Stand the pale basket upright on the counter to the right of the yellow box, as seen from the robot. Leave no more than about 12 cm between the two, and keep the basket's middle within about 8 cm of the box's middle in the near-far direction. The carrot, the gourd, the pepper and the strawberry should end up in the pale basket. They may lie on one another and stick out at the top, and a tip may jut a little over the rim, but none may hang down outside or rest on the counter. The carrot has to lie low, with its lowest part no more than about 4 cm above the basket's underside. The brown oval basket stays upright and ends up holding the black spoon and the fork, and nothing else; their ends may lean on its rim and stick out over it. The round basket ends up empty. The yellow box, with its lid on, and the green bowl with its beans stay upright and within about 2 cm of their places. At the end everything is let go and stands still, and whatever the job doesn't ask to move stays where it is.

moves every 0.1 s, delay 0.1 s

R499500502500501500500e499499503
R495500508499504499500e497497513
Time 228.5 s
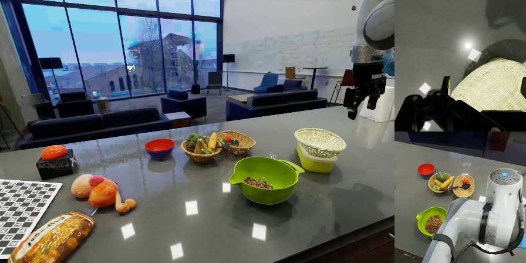C520 R634548401519598510409521465087e645460280

R489500516498508497500e494494528
R481502526497513496500e489491547
R473506534495518493500e483491564
R467511541494522490500e477494579
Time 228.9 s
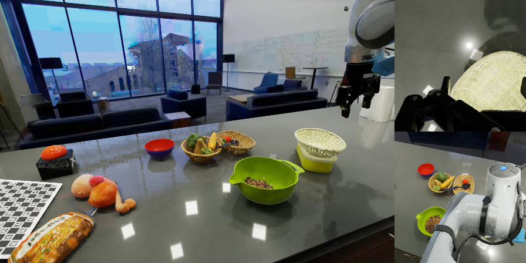C520 R630548405520598508407522472087e643459286

R461517547494524488500e470499590
R456524551495525486500e463507596
R453531551496526484500e458516597
R452536548498526483500e455524594
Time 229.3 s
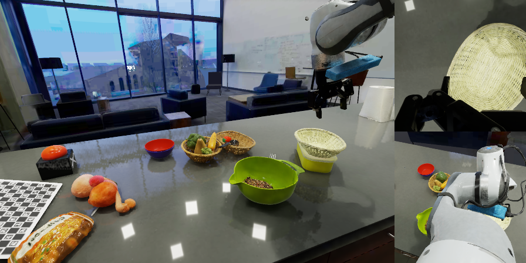C520 R618552417529596499405529492087e636459308

R452539542499524483500e455531586
R456539536501522484500e456535575
R463536529502519485500e460535562
R473529523502516487500e467532548
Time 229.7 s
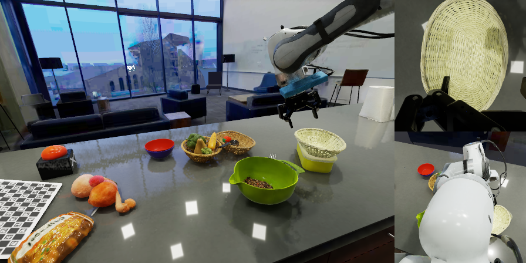C520 R602564428541591490410542513087e625466330

R484519516501512490500e477524533
R494508510501508493500e486515519
R501500506501505495500
R504496502500503496500
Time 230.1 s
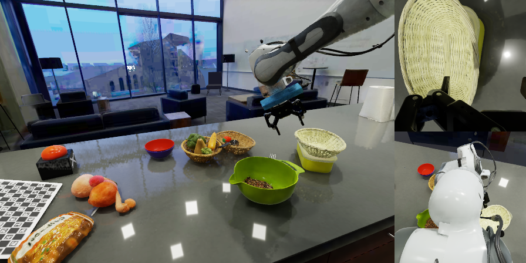C520 R596572432546588487415548523087e618472341

R505495500500502497500
R505497498500501497500
R505499497500501497500
R505500497
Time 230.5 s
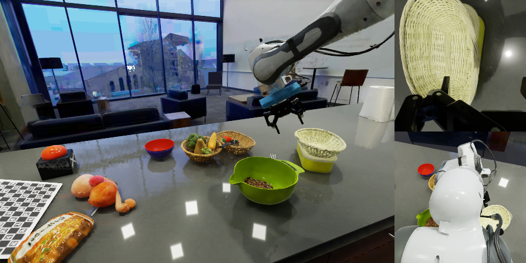C520 R596571433546588486416548524087e617473342

R503500498
R502501499
hold
hold
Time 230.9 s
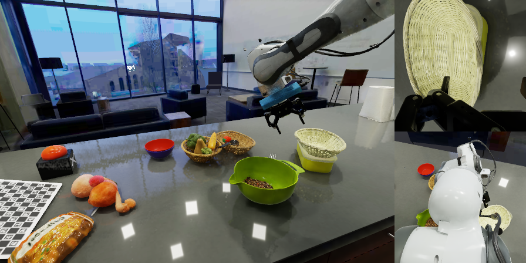C520 R597571433548587486417550525087e617473342

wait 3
R507510497500500500465
R513520495500500500465
R518530494500500500465
R519535495501500501474
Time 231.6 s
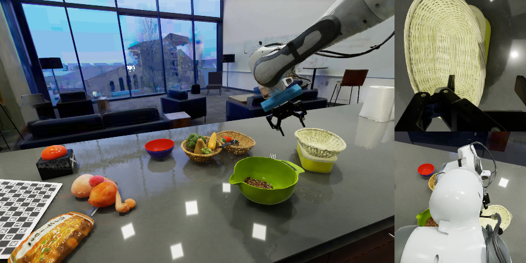C520 R598572432549586485418551524076e617473342

R514527497501500502483
R510520498501500502493
R506513500502499502500
R503508501502499502500
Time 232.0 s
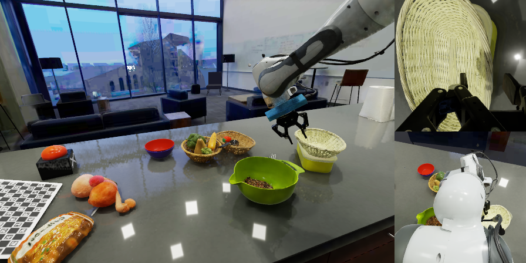C520 R603581430550585484418552524050e617474342

R502505502502499503500
R501503502502500503500
R501502502502500503500
R501501502502500502500
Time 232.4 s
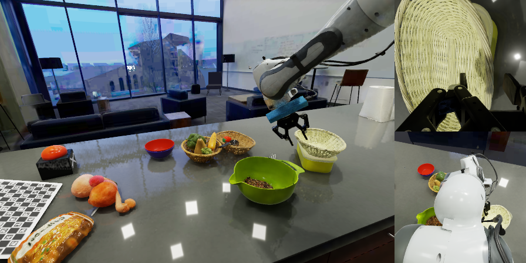C520 R604582430550585484418552524050e618474342

R500501502502500502500
R500500501501500502460
R500499500501500502460
R499498498501500501460
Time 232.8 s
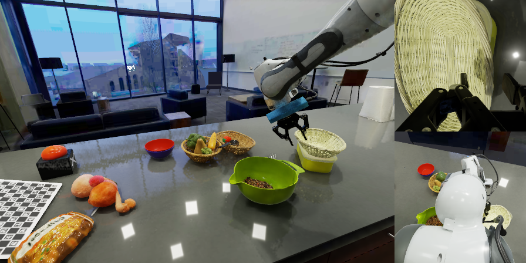C520 R604583431549586485418551525044e618473342

R498498497500500501461
R498498497500500501470
R499499499500500500480
R500500500500500500489
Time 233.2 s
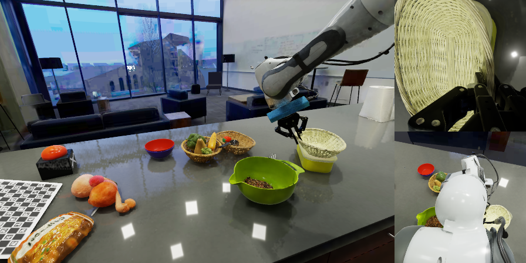C520 R604582430548587486417550525011e619473342

R499502500499500500490
R500497500499500500491
R501491500499500500491
R502479501
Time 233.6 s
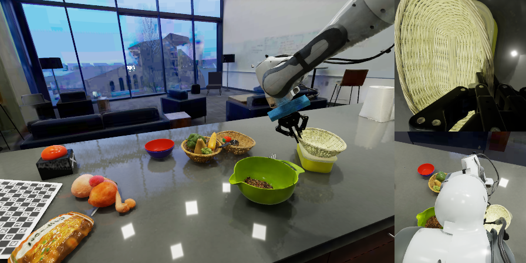C520 R604581430548587487417550525009e619472341

R503468501
R503472501
R502478501
R502486500
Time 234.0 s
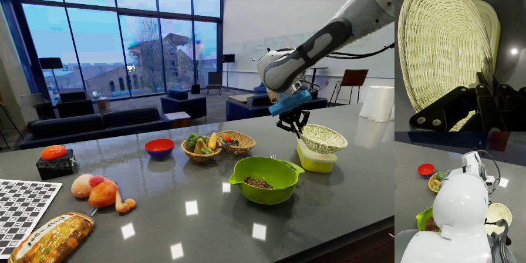C520 R605576431548587487417549527008e620471339

R501491500497499499492
R501493500497499499492
R501493501497499499492
R501494502497498500492
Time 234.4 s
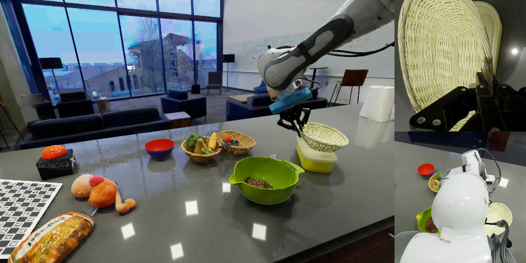C520 R605574430548587487417550527008e620470338

R500496502
R500499502
R499501501
R499503501
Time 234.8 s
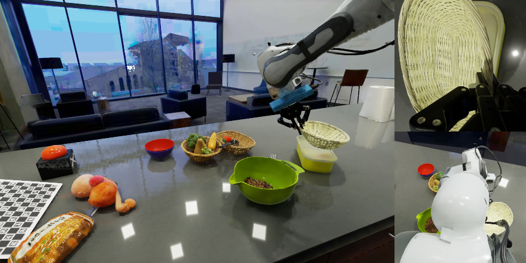C520 R605572431548586486417550524008e620470338

R499503501
R499503500
hold
hold
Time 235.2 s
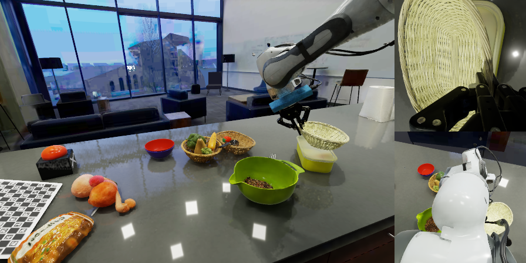C520 R605573431549586486417551524008e620471339

hold
hold
R514500505
R527500510
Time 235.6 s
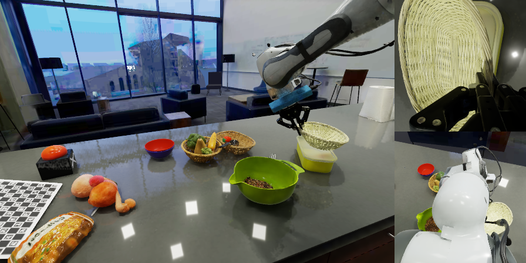C520 R605573431548586486417550524008e620471339

R540500515
R546501518
R546501520
R545502520
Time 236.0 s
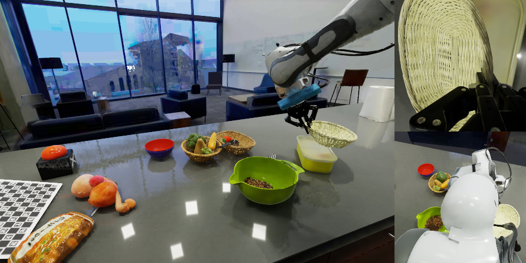C520 R616573434547587483417550525008e623471340

R544502520503498499492
R544503521503498498492
R545503521503497498492
R546503522503497498492
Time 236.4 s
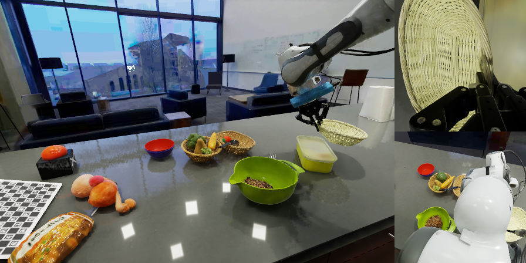C520 R628573438546587483417549526008e626471342

R547502523502497497492
R547501524502497497492
R547501525502497497492
R546501525503497497492
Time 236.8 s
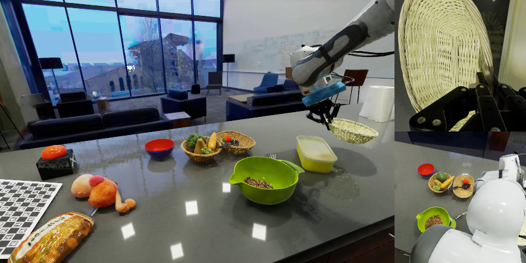C520 R643573443545587482417548526008e629472344

R546506525503496497492
R545511524502496497492
R544514523502497497492
R536525520502497497492
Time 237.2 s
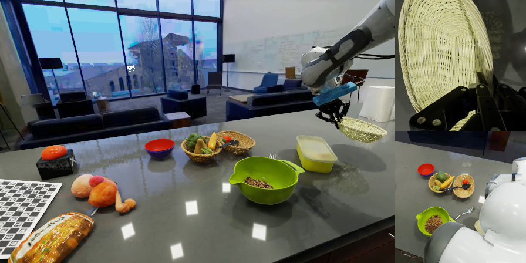C520 R655574448545588483416548526008e632473347

R528535518502497497492
R521541515502497496492
R513545512501496496492
R508546510501497496492
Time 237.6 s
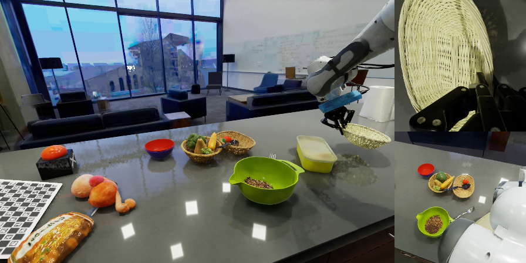C520 R665585452545588483416548526008e634478353

R504536509502497497492
R503525508503498497492
R503512507503498497492
R502508506503499497492
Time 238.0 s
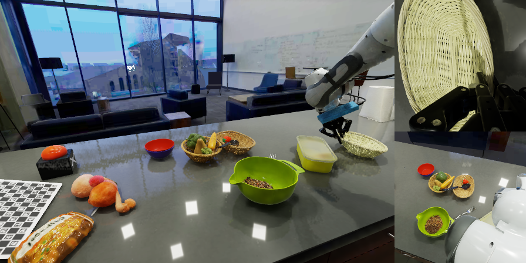C520 R666595452546587483416549524008e633482357

R502508505503499497492
R502508505503499497492
R502508505503499497530
R502507505503499497530
R501506504503499498529
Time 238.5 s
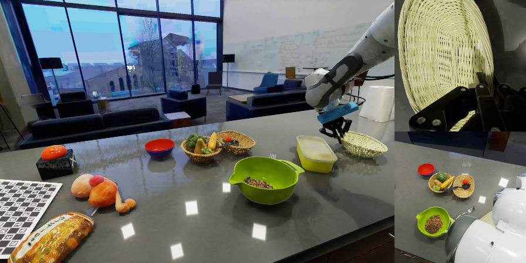C520 R666595453546587483416549524009e633482357

R501502501502499498520
R494487501501500499512
R488474501
R482453502
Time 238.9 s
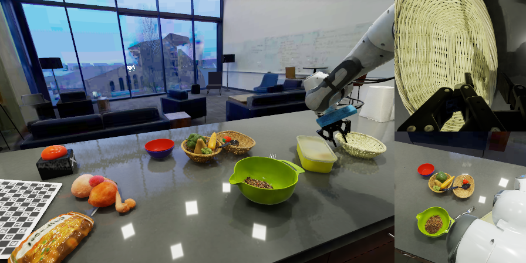C520 R667598455548587485417550524038e633484359

R477435501
R478424498
R481421495
R487442492
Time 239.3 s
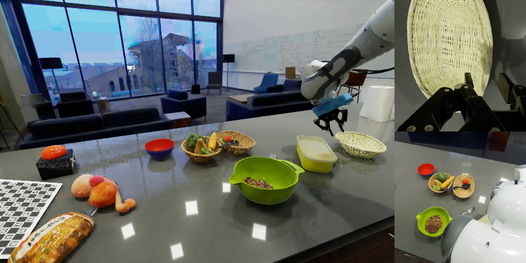C520 R663586458549586487418551526038e632481356

R492465490497499502500
R495484490497499502500
R495493490496499502500
R495495490496499502500
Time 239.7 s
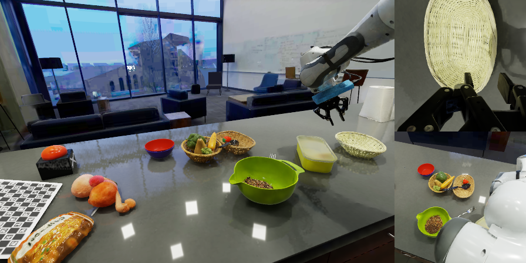C520 R661572459549586488418551527038e632478352

R495495490496499502500
R495494492497499502500
R495494494
R496494496
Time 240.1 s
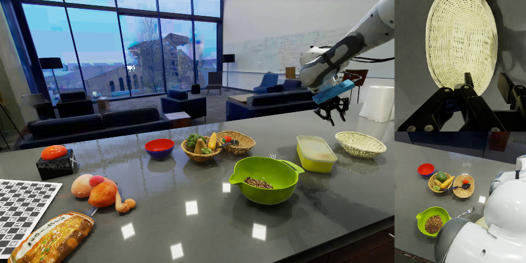C520 R660572457549586486418551524038e632478352

R498496498
hold
hold
R500502500
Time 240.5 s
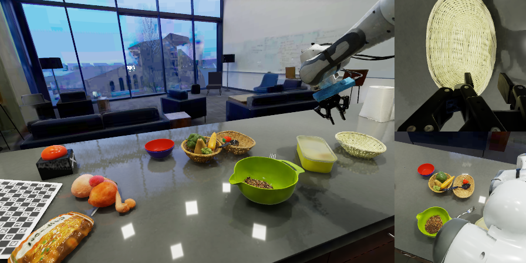C520 R659571456548587486417550524038e632477351

R500502500
R500502500
R501502500
R501502500
R500502500
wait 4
R481503506503499502500e496500500
R429510518509496507500e485501499
R354516527516492516500e469503496
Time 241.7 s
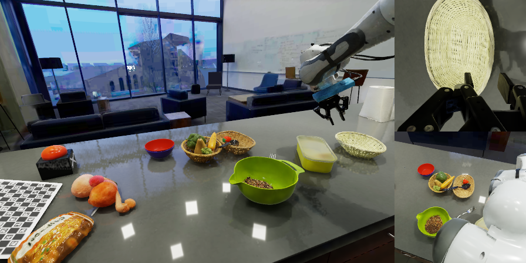C520 R657571457547587487416549524038e631477351

R371514522514493513500e471502496
R321514511516492518500e460504492
R377510505512496513500e472503495
R329510491514495521500e464504490
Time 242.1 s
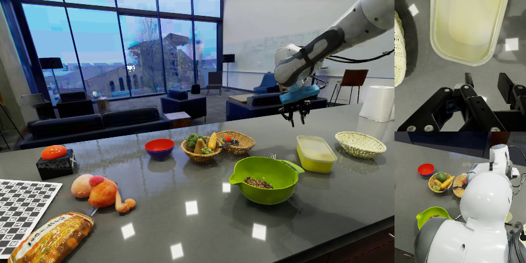C520 R617575462534594502408533521038e623477350

R380507492510497516500e475503493
R334504470510496523500e466504487
R384502476507499517500e476503490
R355499456506499522500e470504485
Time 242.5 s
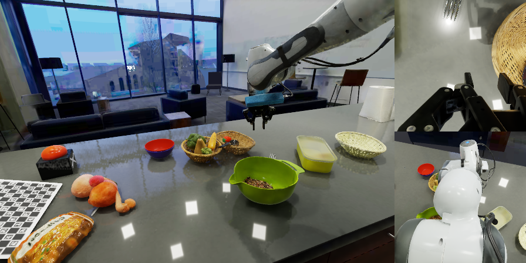C520 R564577456511598515402508516038e613478346

R403499468504500515500e479503490
R394498457503500517500e477503487
R416498463502501514500e482503489
R445500476502501510500e488502493
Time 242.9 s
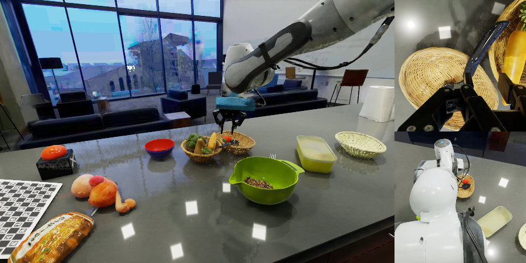C520 R531575445494598518401492514038e606479342

R474502489501502505500
R494503501501502502500
R501503505
R502503505
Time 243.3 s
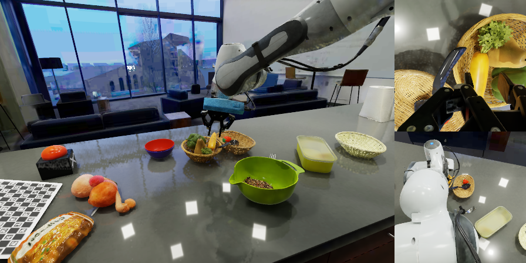C520 R517574437487597519402484513038e603479340

R501503505
R501503504
R500502502
hold
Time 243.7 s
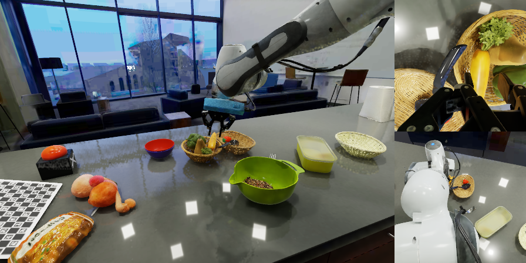C520 R517575438486597520402483514038e603479341

hold
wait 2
R497513503
R494527507
R493539509
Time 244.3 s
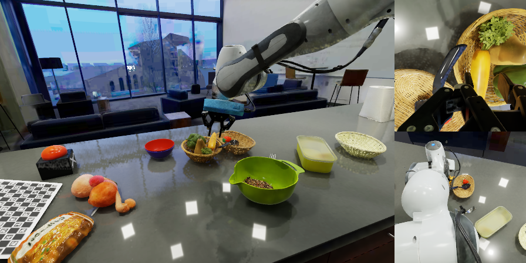C520 R517576439486597520402483514038e602480341

R491545511
R492536510
R492524510
R494511507
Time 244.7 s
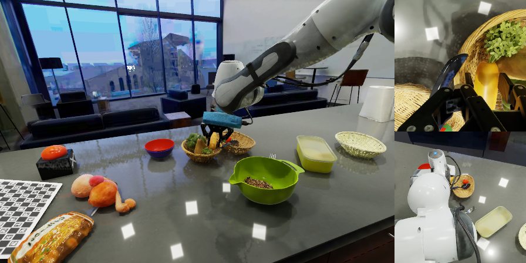C520 R516588441486597520403483514038e600484345

R495504505
R496500504
R496499503
R497499503
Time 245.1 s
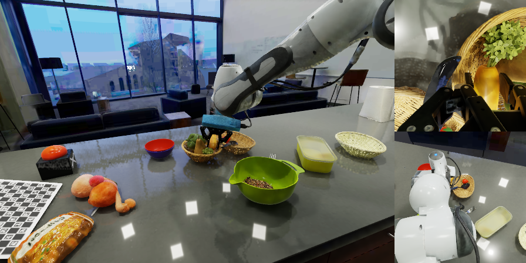C520 R515590442486597520403483514038e599486346

R497500503
R498500501500500500462
R499500500499500499462
R500500499499500499464
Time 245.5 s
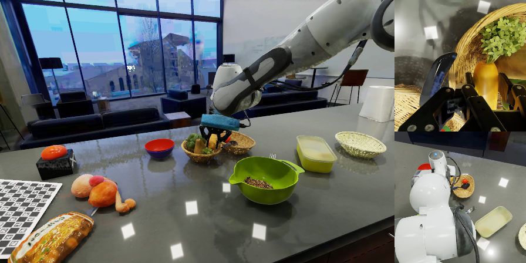C520 R515590443485597521403482514032e598487346

R501500499499500499471
R502500499499500500473
R502500499500500500473
R503491500500500500473
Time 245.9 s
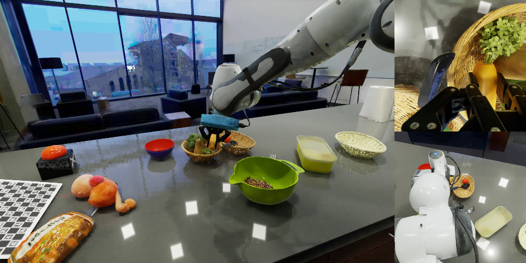C520 R514590443486597520403483514028e598487346

R505483500
R509467501
R514453501
R519444500
R523441499
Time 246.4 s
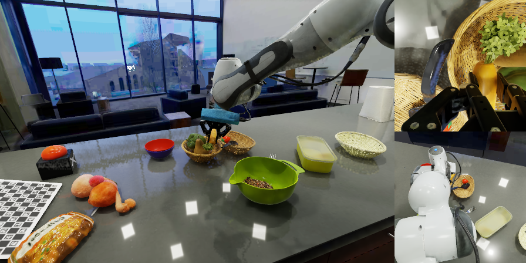C520 R516583444486597521403483515028e599485345

R519458497
R514476496
R509491495
R506500495
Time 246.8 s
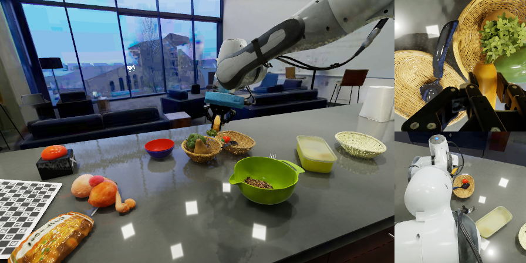C520 R519570445486597521403483516028e603480342

R505501495
R504498496
R501496497
R499495498
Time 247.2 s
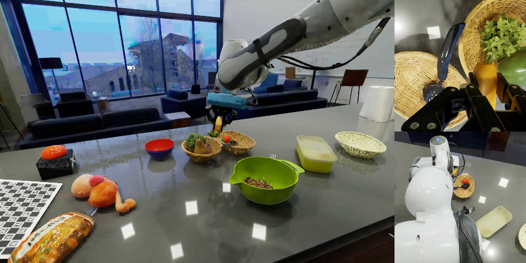C520 R521571444487597520402484515028e604480342

R498497499
hold
R499501502
R499502503
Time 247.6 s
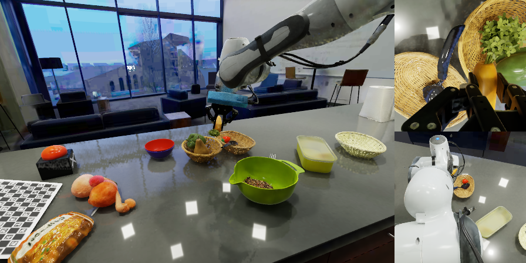C520 R521570443486597520402483514028e605479341

R499501503
R499501502
R499501502
R499501501
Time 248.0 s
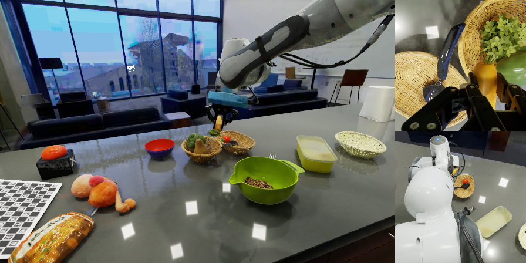C520 R521570443486597520403483514028e605479342

R499501501
R499501501
R499501501
R507502506e501501503
R531503519500501498490e508499505
R567505536501502495490e519496509
R610507551501502492490e532492511
R593505540501502493490e527492507
R621503539501502491490e536488504
